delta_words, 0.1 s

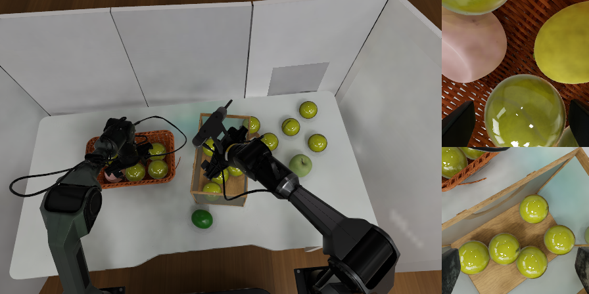R -19 716 329, -34 85 40, 60 -13 79, 88. L -309 893 346, -10 98 -14, 73 17 66, 79. Camera 956, -1 90 43, 100 1 0

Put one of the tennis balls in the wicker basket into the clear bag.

R right 51 up 46 away 12 cw 8 tipleft 1 open 1 L right 2 down 11 near 1 tipnear 1 tipright 1 close 30
